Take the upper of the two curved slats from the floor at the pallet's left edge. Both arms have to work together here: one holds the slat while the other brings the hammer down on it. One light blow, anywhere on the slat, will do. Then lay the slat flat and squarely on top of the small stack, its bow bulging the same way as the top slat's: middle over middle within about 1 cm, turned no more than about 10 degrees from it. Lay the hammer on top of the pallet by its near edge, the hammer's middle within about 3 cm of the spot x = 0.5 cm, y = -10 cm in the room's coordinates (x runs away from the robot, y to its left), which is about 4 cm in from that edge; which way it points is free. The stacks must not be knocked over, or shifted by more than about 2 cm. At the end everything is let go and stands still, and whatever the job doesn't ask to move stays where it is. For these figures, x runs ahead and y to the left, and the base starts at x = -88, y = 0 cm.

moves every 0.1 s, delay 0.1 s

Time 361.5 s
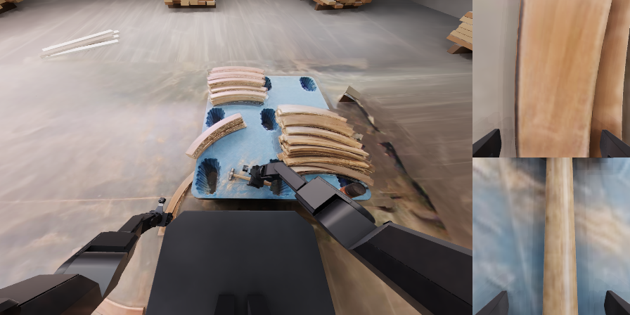C560 R518681313452587513525500597063e580598257 L398714269505598519599498486065e407598225

R500501500500500500460 L500500501500500500460
R500501500500500500460 L500500501500500500460
R500501500500500500460 L500500501500500500460
R500501500500500500471 L500501501500500500460
R500501499500500500480 L500501501500500500460
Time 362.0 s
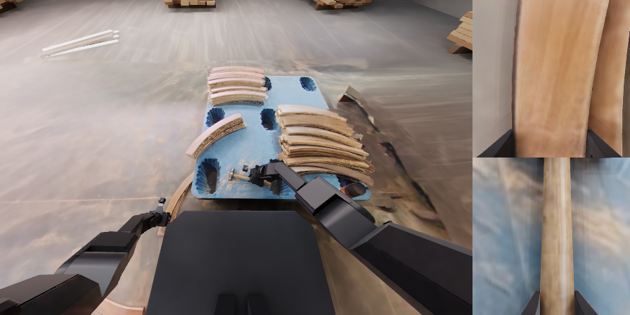C560 R518681314452587513525500597021e580598257 L398714268505598519599498486046e407598225

R500501499500500500480 L500500502500500500460
R500500500500500500480
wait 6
R499493501 L500495500
R498486501 L499489500
R492477503497503506490 L495481506503494500490
R491471507495506509490 L490477507503490501490
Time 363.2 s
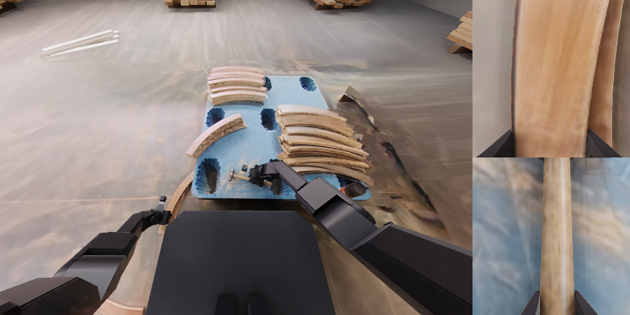C560 R517678312453588510525502597021e580598256 L399711270505598517599498487046e407598222

R489468513493509510490 L487470520504488501490
R484466514491510512490 L489464532505487500490
R480467513490511513490 L493459537505489501490
R475466513490511514490 L498456538505492501490
R477466512490510514490 L506455536505495499490
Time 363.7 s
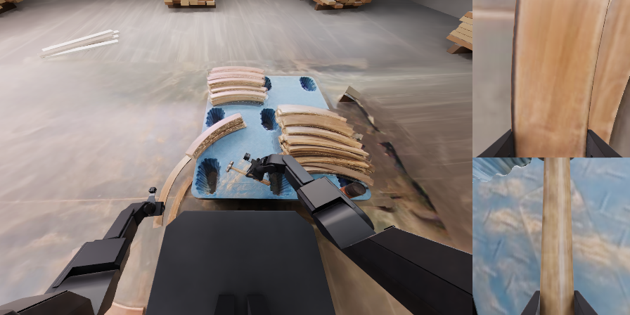C560 R513664315440580503538525589021e578600254 L393696279498599517600501507046e407598214

R481467512489510514490 L509454536504496499490
R485472511491509512490 L507457533504498500490
R486478510493507510490 L508462531505500499490
R487479508493506509490 L508466527504500499490
R490485507496505506490 L505476521504500500490
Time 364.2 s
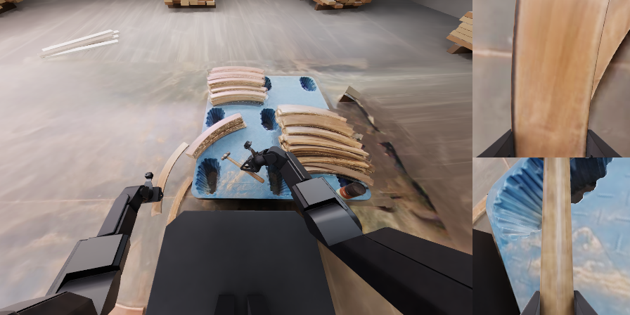C560 R506652319427568498543548576021e573602253 L396679291498599516599500512046e408599212

R490484508497505507490 L507474525505501500490
R489479508494506509490 L509470524503501499490
R487475510493507510490 L511465530504502499490
R489483507497504507490 L508474525505502500490
R488479508496505509490 L512470527505504500490
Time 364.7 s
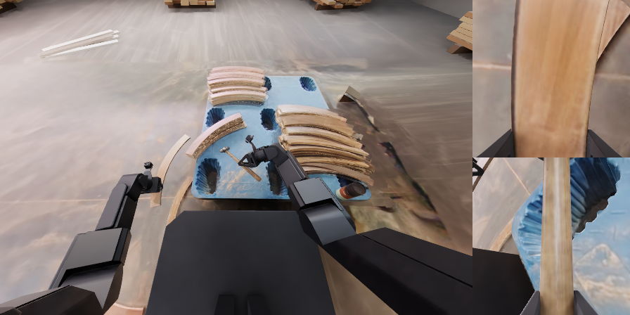C560 R503645321420560497544561566021e569603253 L399667299498599517599500510046e408599216

R488472510491508512490 L517465526502506499490
R485466513490509514490 L524458536504509499490
R483464513490508515490e493500503 L526455541506510500490
R485466513489508514490e498499505 L529463535505512500490
R487469510490506511490 L532470530504514499490e492494524
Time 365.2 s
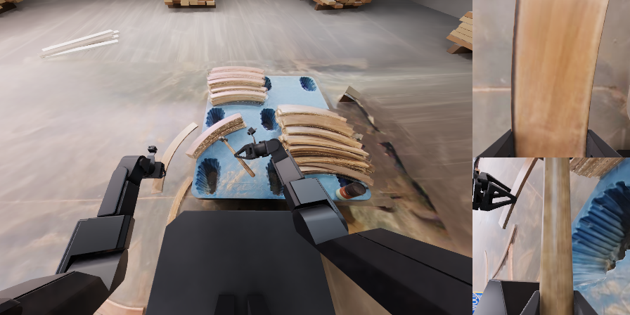C560 R498632326409541500536582545021e565604252 L408652312500598518600500499046e408599224

R489468512492506511490 L535478525503515499490e491493523
R488466514493506513490e498498506 L530481522502516502490
R489472512495505511490e504497508 L519486516502511501490
R492477509496503506490 L523489517503512500490
R495474511493505508490 L529492516502514500490e493492521
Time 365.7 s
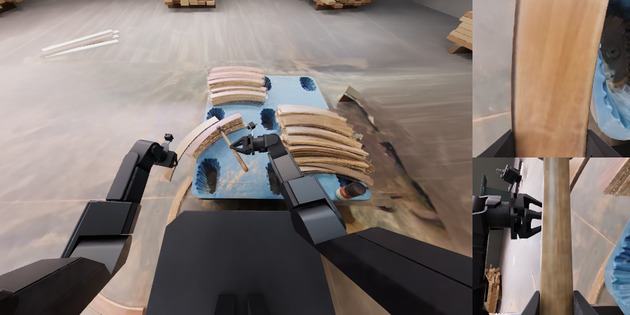C560 R493622329403524503524594525021e564603253 L423644321506598518597499476046e407597235

R495474511495504508490 L528494515501513499490e492491522
R493472512496505510490e502497507 L523496514501513501490
R491472512494505510490e503497508 L520498512501512501490
R492477508496502506490 L523500511500512500490
R496479508497503506490 L520500510500510499490e496491520
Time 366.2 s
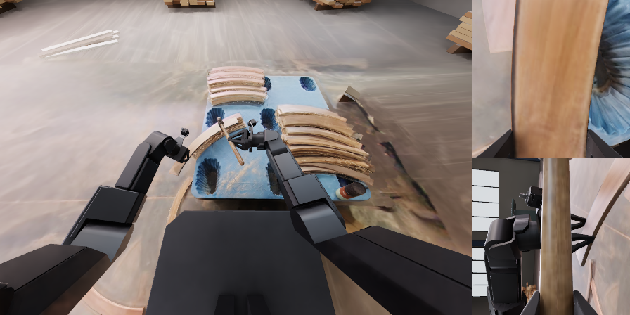C560 R491613333401511509512599508021e564603254 L437641327510598518589500454046e407595244

R496481508498503505490 L519500509500508499490e495491518
R496480508499503506490e503498506 L512500506500507501490
R495481507500502506490e504497507 L504500505500504501490
R495488503501500502490 L503500504500504500490
R499489505500501502490 L505500504500504500490e492491510
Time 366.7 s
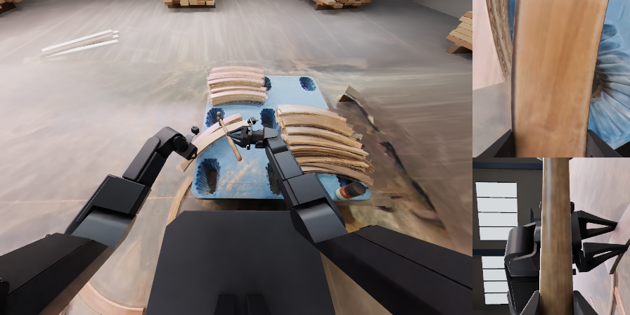C560 R490608335401504512504600502021e564603255 L446641331512598516582499443046e407592251

R499488505500501502490 L505500504500503499490e491490510
R498486505500501503490 L501499505501503501490
R498486506500502503490 L500499504501502500490
R499487506501502503490e505497506 L500500503
R499488505502501503490e505497506 L499500502e494493506
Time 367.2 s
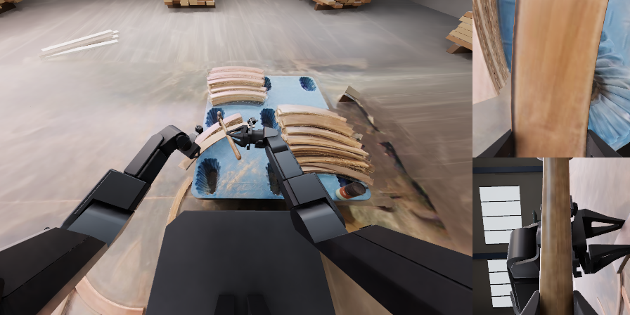C560 R490607336401501514501600497021e564603255 L449640332514598516579499439046e406590254

R498492502503499499490 L498500502e494494505
R500494503 L495500501
R500493503 L495500501
R499492503 L495500502
R499492503 L495500501
R499492503 L495499502
R499492503 L495499502
R499493503 L495499502
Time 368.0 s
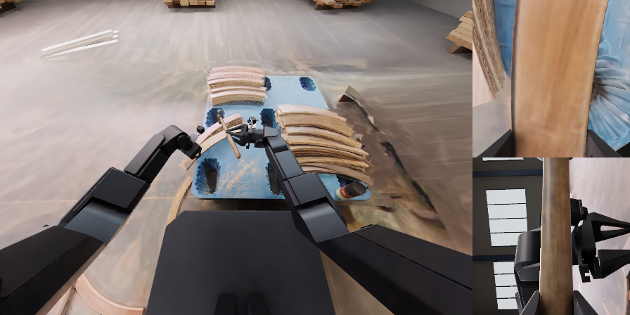C560 R489606336401500514500600497021e564602255 L450641332514598516578498438045e405589255

R499494502 L495500501
R499497501 L495500501
L496500501
L497500501
L497500501
L497500501
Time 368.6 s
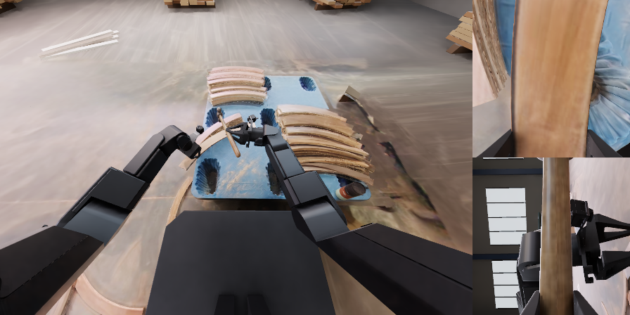C560 R489604336401500514500600499021e565602256 L450641332514598516578499438045e405589255

hold
hold
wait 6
R500559500
R499617501
R500614499490500498490
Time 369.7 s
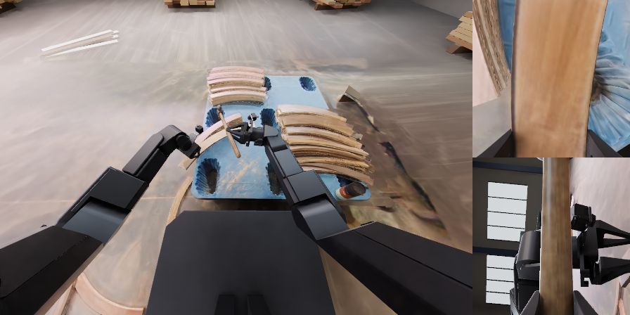C560 R490608338401498515499600508021e564602257 L449640332514598516579499438045e404588255

R495584493492500499490e480490524 Le497497503
R494515492493500500490e496503495 Le496495504
R496450493492499499490
R497439490509499499490
R501463492515500496490 L503500500
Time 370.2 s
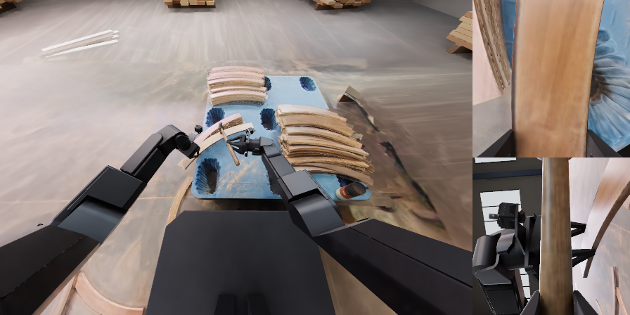C560 R489621337401503514502600496021e563601259 L448640332514598516579499439045e403587256

R503499485516499491490 L503500499
R503526478515499487490 L503501499e495494505
R506532475515499485490 L502501499e494493506
R507526477516498486490 L498500500
R506522478516497486490
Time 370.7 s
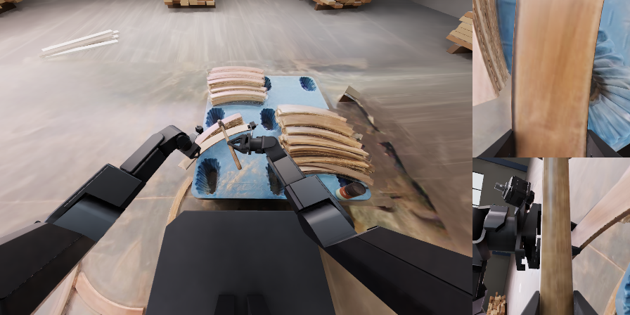C560 R491621332403519517523593528021e570602254 L449641332514598516579499439045e402585257

R505522479516497486490
R506524477516495486490 L501499500501499499490
R508528475515494485490
R510529475514493485490 L502499498e494495501
R510527475513493486490 L502500498501499499490e493494501
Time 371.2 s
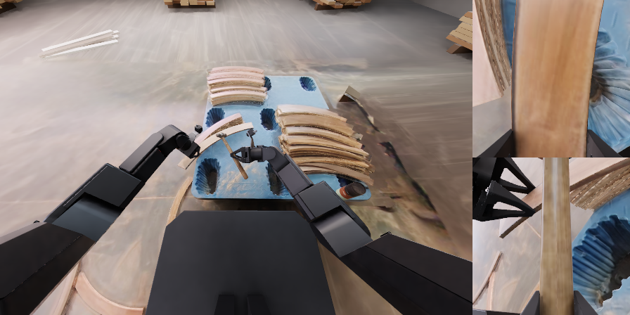C560 R495632324411541519544569558021e577602249 L449641333515598517580498440045e401585258

R510528475513492485490 L500499498
R511528473512490485490 L502497499502499499490
R513528473511489485490 L504497500503499498490
R514529475511489484490 L503498498
R515529474509488484490 L501500497501499499490
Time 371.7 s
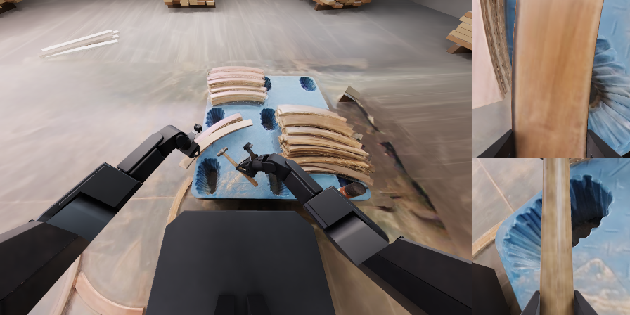C560 R502645314424562518548536580021e585600247 L449640334515597520581499442045e399583258

R515528474508488484490 L500500497502498499490
R517527475508487484490 L500500496502497499490e495499495
R518526475507487484490 L501501494502497499490e495499495
R517523477505488486490 L501501493
R514519480503489489490 L504501494501500498490
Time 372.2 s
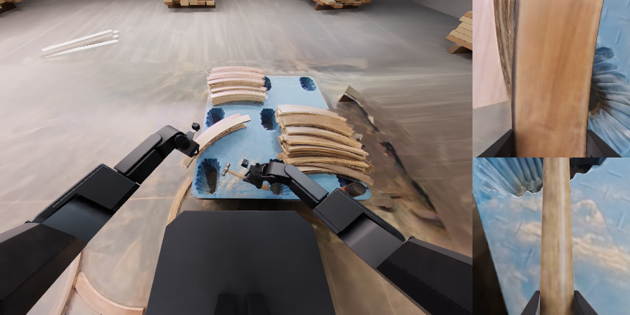C560 R511657305442580515535508593021e591597247 L448638334515596524584500446045e398583257

R511515485502492491490 L504503494
R508510490502494493490 L502504493500499499490
R505505495502497496490 L501503494
R503503497501498498490 L502503494
R502502498 L501502495
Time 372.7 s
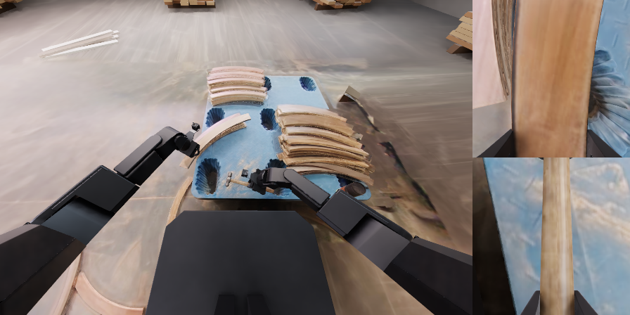C560 R515663299451587512524500597021e594596247 L449638334517595525585499447045e398583256

R501502498 L501502496
R501502499 L501502496
R501502499 L501502496
R501502499 L501502496
R501502499 L501502496
R501502499 L500502497
R501502499
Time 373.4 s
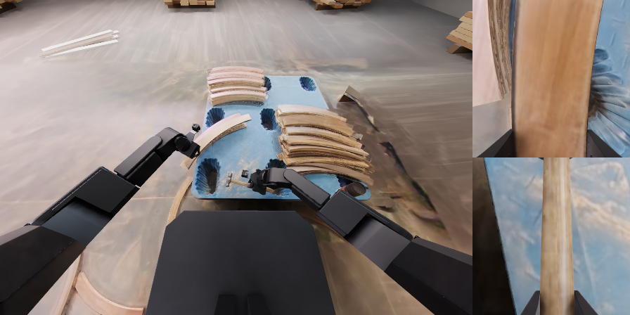C560 R515663299452587512524499597021e594596247 L450639333517595525585499447045e398583256

R501502499
R501502499
R501502499
R501502499
R501502499
R501502499
R501502499
hold
R500502499
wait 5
R500501499 L498501509
R500500498 L495501518500499500490
R500501497 L491504530498497501490
R500501496 L491503541498497501490
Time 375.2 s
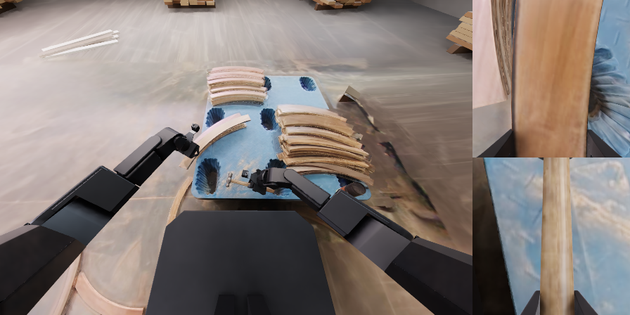C560 R515663299452587512524499597021e594596247 L447640335516596525585500447045e399583257

R500501496 L498502536
R499505496 L497509531498498500490
R499509497 L495517530497498500490
R500513495 L494519535497497500490
R501512495 L496511526498498500490
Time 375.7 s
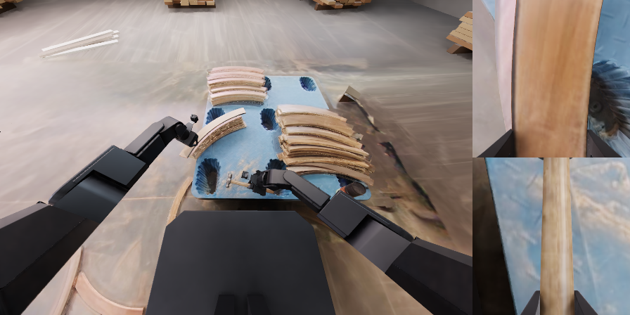C560 R515664299451586513523498597021e594596247 L444642352516596525586499449045e404579269

R500516495 L496515518498498501490
R498518496 L497521514
R497519495 L499522514497499501490
R496514497 L500514512497499501490
R496512498 L500511509
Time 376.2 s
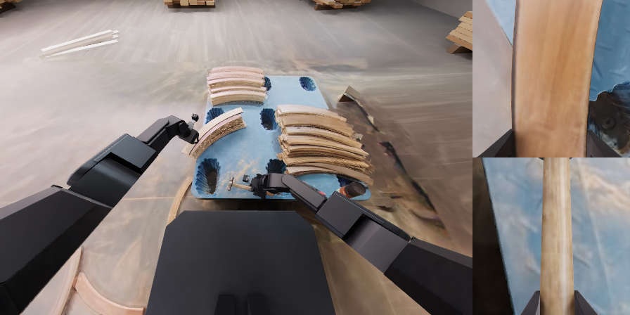C560 R517672297452587513524499597021e593596247 L442650360515596524587499450045e411576279

R495511499 L501511506
R494510499 L502511504
R494508500 L503509504
R495507502 L503506505
R495503503 L504502505
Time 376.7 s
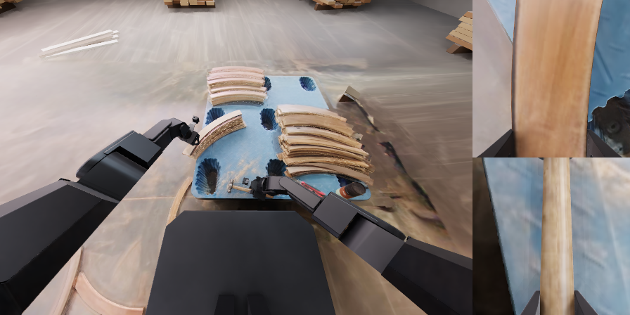C560 R517677296452587512524500597021e591597247 L441655361515596523587498451045e415575282

R495503504 L504503504
R495504504 L505505504
R494503505 L505504504
R494501504 L505501504
R495499505 L505498505
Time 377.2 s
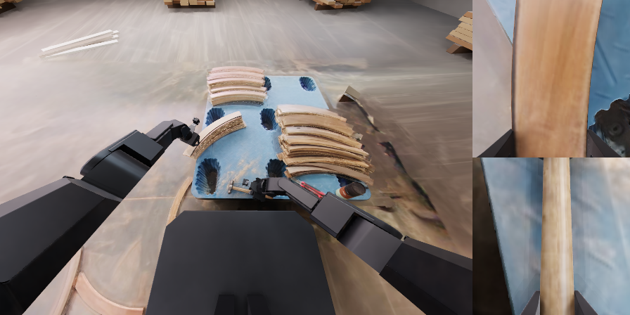C560 R517679295453587512524500597021e590598248 L441658361514596523587498452045e417575284

R494497505 L504497505
R494497505 L505497505
R495498505 L505498505
R495498505 L505497505
R495498505 L505497504
R494497505 L505497504
R495498505 L505498504
R495498505 L505498504
R495498505 L505498504
R494497505 L505498504
R494497505 L505498504
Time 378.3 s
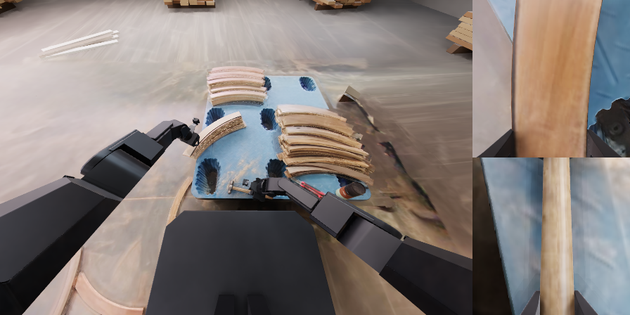C560 R517679295453587512524500597021e590598248 L441658361514596522587498452045e417574284

R495498504 L505497505
R497499503 L505498504
R497499503 L505497505
R496499503 L506497505
R496499503 L506497505
R497499502 L506497505
R497499501 L506497505
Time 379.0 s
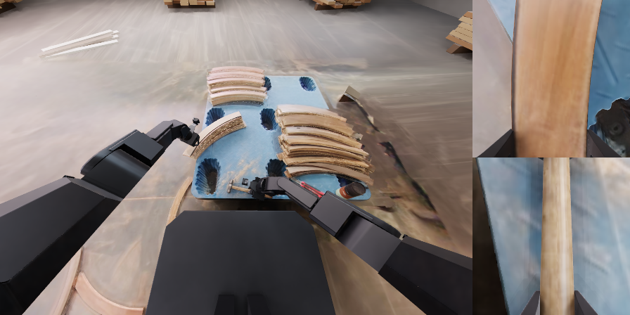C560 R516679296452587512524500597021e590598248 L441658361514596522587498452045e417574284

R498499501 L506497505
R498500501 L504498504
hold
R498500501 L499501499
R498499501
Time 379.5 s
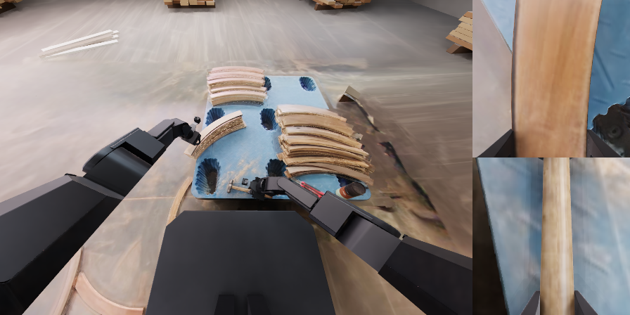C560 R516679296452587512524500597021e590598248 L442657362514596523587499451045e418574285

R498499501
R498500501 L499502499
L499502499
R498502501 L499503499
R498503501 L500504499
R498504501 L499505499
R498504501 L500506499
R498503502500500500540 L501504500500500500534
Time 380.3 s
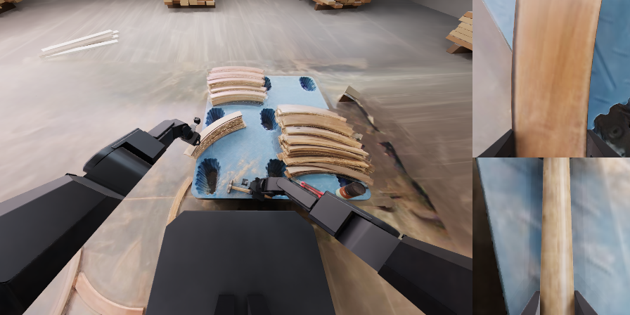C560 R516680296452587512524500597021e589598248 L442658362514596523587498451045e418574285

R497501502500500500540 L500501501500500500534
R498501501500500500539 L500501500500500501531
R501503498499500500518 L500502499499500501511
R502503498 L501503498
R502504498 L501502499
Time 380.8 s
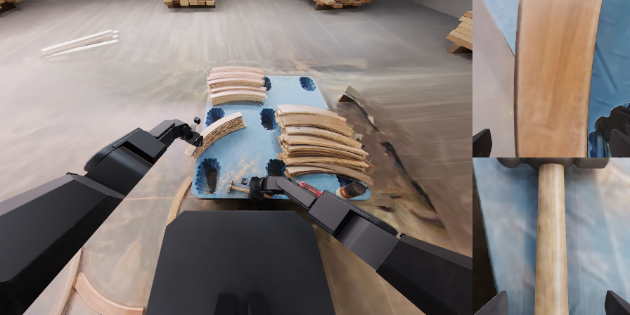C560 R515679297451586513524499597063e589598249 L442658363515596524587499451077e419574286

R503504498 L500503498
R502504498 L499503498
R502504498 L499503498
R502504498 L499503498
R503496497 L498495497
R503488498 L499488496
R504473499 L499475493
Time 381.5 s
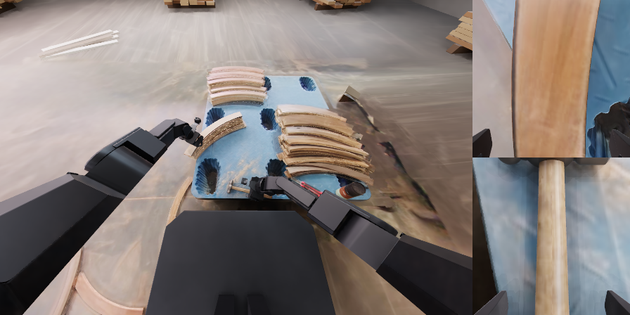C560 R515679297452587512524500597063e590597249 L443657363513597522587499451077e418574285

R509463501 L493471485
R519454504 L488469470
R522451502 L490465462
R522457503 L493469461503502498500
R520465503 L495476465503502498500
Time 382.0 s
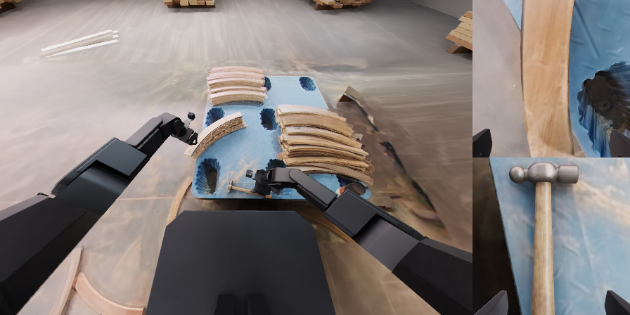C561 R525661301452587511523501597063e603594250 L442642354512597522588499453077e408578274

R518473501 L495481467
R514482501 L496489477
R513486501 L494492479
R511486500 L494494479
R513487502 L492495477
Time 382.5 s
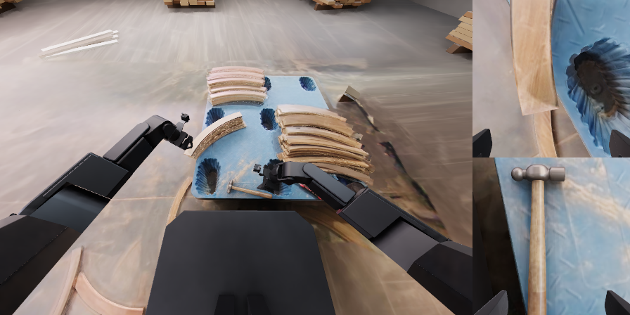C561 R530651302451586511523501597063e610590248 L441635344514596524587499451077e399579262

R513489502 L492497480
R510491502 L494497485
R509491502e505499495 L495498487
R508492503 L494499487
R507492502 L494500486e489493492
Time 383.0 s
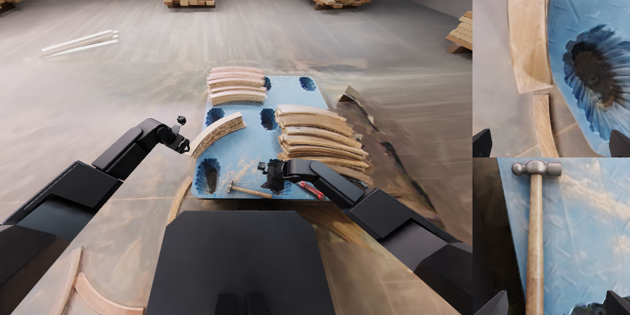C561 R534646303451587511522500597063e613588247 L439632338514596525587500451077e395578257

R507495499 L494500487e488491493
R509494500 L493501486
R509496500 L497501490
R506497499 L499503491
R504498499 L497504492
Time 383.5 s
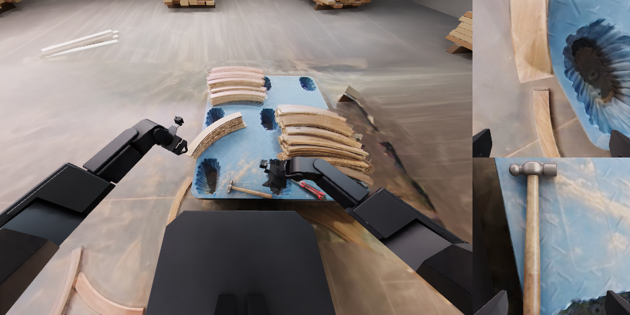C561 R535645303451586511523500597063e614587247 L438631336514596525588500452077e393576255

R504499499 L497504492
R504499499 L497504492
R504499499 L497504492
R504499499 L497504492
R504499499 L496505493
R504499499 L497504495
R504499499 L499502497
R502500499 L499502498
